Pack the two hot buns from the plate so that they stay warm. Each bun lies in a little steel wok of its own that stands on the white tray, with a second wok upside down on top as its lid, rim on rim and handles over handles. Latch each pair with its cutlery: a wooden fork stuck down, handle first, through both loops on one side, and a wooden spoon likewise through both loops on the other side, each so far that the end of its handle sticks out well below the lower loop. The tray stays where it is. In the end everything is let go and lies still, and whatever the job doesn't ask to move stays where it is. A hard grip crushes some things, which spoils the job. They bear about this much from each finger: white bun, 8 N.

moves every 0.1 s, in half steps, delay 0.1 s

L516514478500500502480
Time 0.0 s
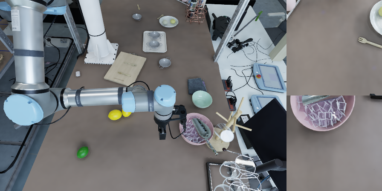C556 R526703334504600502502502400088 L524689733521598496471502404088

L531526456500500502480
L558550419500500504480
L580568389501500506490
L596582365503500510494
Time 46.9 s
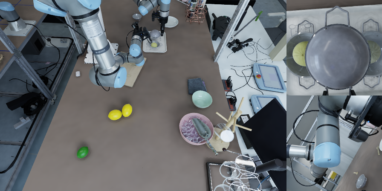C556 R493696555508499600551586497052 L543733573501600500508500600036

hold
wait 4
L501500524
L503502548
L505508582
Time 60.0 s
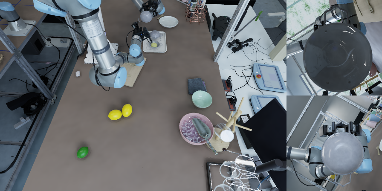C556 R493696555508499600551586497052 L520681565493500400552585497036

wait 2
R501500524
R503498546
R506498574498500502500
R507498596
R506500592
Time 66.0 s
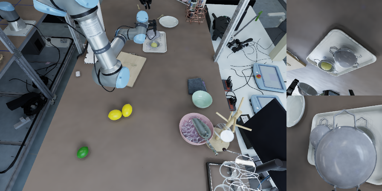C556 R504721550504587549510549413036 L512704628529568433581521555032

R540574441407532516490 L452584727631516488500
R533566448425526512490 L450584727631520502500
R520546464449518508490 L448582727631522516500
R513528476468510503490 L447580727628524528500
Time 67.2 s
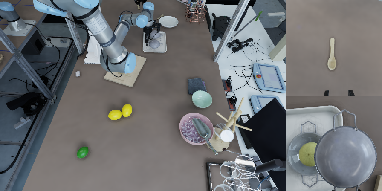C556 R511733541500600500491499400036 L494734708497582557597489521032

L478530591529500527500
L486518556516500516500
L493510531509500509500
L498504514
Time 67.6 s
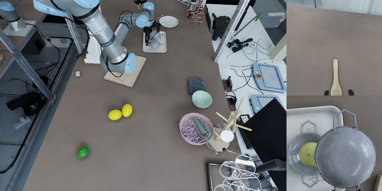C556 R511733541500600500491500400036 L491738721487572569598499520032

L499502506
hold
hold
hold
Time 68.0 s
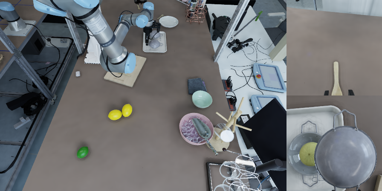C556 R510733541500600500491500400036 L491739722486570570598500520032

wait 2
R503502526
R505502550
R507510584500498500490
R508516612500496500490
R506536608
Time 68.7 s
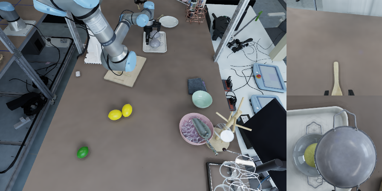C556 R511733545500600500491500400036 L491739722486570570598500520032

R505554598500494500490
R501564568
R499570544
R499562526
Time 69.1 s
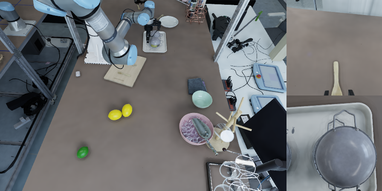C556 R513739556500600500493500400036 L491739722486570570598500520032

R498554514
R497536508
R497524506
R497512506
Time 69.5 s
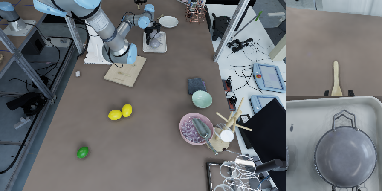C556 R513745558500600500494500400036 L491739722486570570598500520032

R497506506
R495502507
R495502507
R496500504
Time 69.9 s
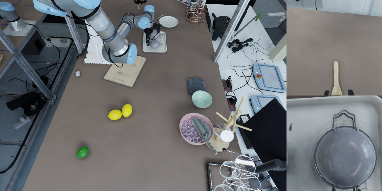C556 R513747558500600500494500400036 L491739722486570570598500520032

R496500502
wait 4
R498500500
hold
hold
hold
R500500500500500500514
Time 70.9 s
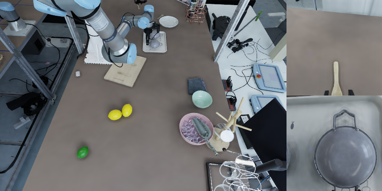C556 R512747559500600500494500400036 L491739722486570570598500520032

R500500500500500500512
R500500500500500500512
R500500500500500500512
R500500500500500500511
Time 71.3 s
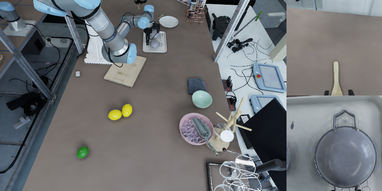C556 R512747559500600500494500400043 L491739722486570570598500520032

hold
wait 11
R500472498 L495512527
R500442498 L488526552
R481418458497504494500 L482548578
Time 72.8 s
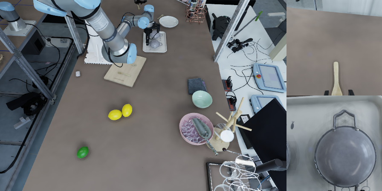C556 R512746559500600500494500400048 L491739723486570570598500520032

R465404417495506489500 L476566597
R448420371494510481500 L479574583
R430440339491514475500 L483576564
R416466320491516469484 L488556540
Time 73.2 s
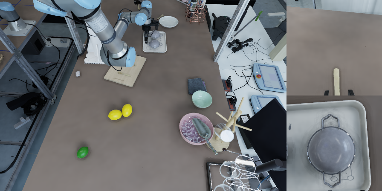C556 R508736551504600498492498400048 L489746733486570570598500520032

R413482308490518465484 L494538523
R410492303490518461484 L497522508
R410496301489520459490 L500512502
R404498303489520457493 L500506498
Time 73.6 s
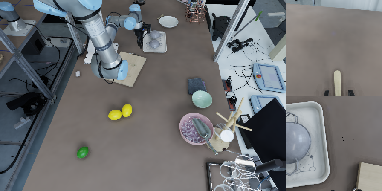C556 R498733529517598493484496401036 L487751737486570570598500520032

R400498306489520455500 L502504498
R391500311491520455500
R383500318493520454500
R371502329493518456500
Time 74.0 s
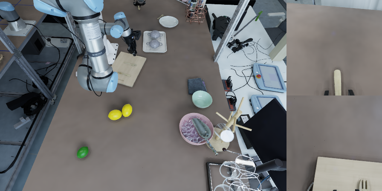C556 R487734508532594487476495403032 L487752737486570570598500520032

R359502338495516458500
R360502358496512464500
R364502376497510470500
R385502402499508476500
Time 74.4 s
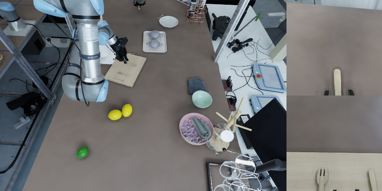C556 R471735487547586481468497405032 L488752736486570570598500520032

R403502422500506482500
R434500449501504488500
R458500468499502492500
R478498484
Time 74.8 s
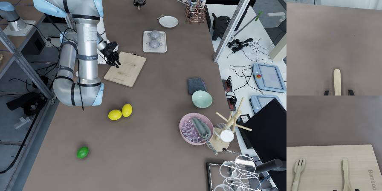C556 R456735475554581479464500407032 L488752736486570570598500520032

R491498493
R496498496
hold
hold
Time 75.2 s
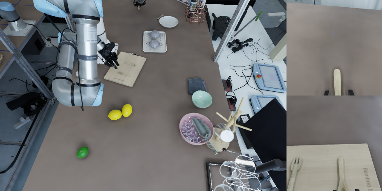C556 R454735474555580478464500407032 L488752736486570570598500520032

hold
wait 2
L498500500500502500490
L498502500500502500490
L498502500500500500490
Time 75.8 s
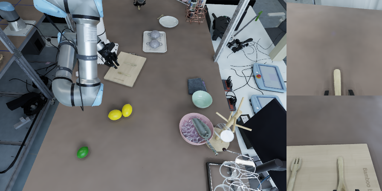C556 R454735474555580478464500407032 L488752736486570570598500520032

L500504500
L500504500
L500506500
L500506500
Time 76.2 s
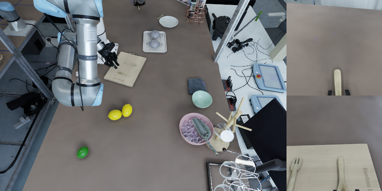C556 R454735474555580478464500407032 L487752737486570570598500519022

L502506498
L502506498
L502506498
L502506498
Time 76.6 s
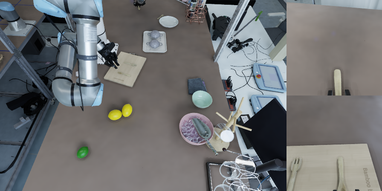C556 R454735474555580478464500407032 L487753737486570570598500520022

L500506498
L500506496
L500506496
L502506496
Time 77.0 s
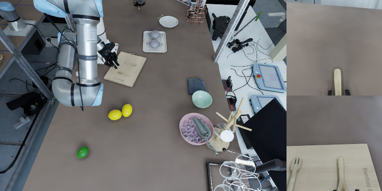C556 R454735474555580478464500407032 L487753737486570570598500520022

L502508498
L502508498
L502508498
L500506498
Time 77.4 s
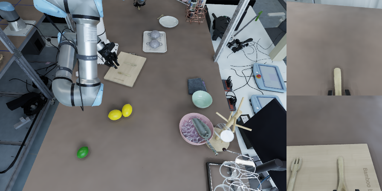C556 R454735474555580478464500407032 L487754737486570570598500520022

L500500500
hold
L500498500
hold
L500498500500500500478
L500498500500500500478
L500500500500500500478
hold
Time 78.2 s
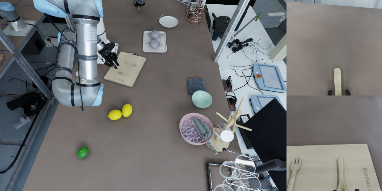C556 R454735474555580478464500407032 L487754737486570570598500520016

L500500500500500500490
L500500500500500500490
L500500500500500500490
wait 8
L502472496
L501442492500502502490
L508420449493510511490
L514408406486518520490
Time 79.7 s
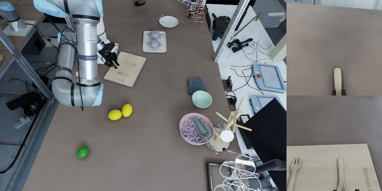C556 R454735474555580478464500407032 L488751736486570570598501519010

L521418359477528531490
L525430326470536538490
L529446304465544544490
L532458293459550549490
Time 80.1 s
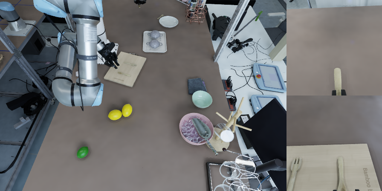C556 R454735474555580478464500407032 L490741722485574565599513509010

L533466287455558551490
L532470283451564552490
L532472283447570552490
L532472281443574551490
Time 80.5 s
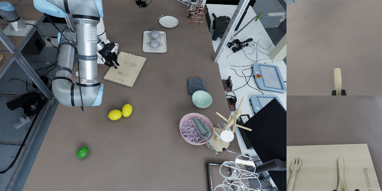C556 R454735474555580478464500407032 L494737697482581555593533482010

L532472281441578549490
L532472281441580547490
L532470281440582543490
L532470281440584541490
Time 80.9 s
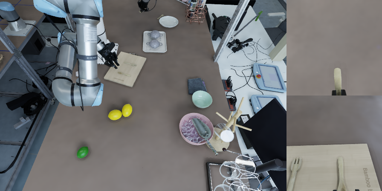C556 R454735474555580478464500407032 L497734674479588542577542451010

L532470281440584537490
L532470281439582533490
L532472281441580529490
L532472281442578524490
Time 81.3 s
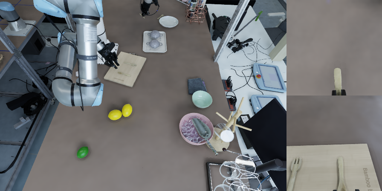C556 R454735474555580478464500407032 L501731644476594525543534416010

L532474283446572518490
L532474283449568516490
L530480298457558511490
L527486310463550508490
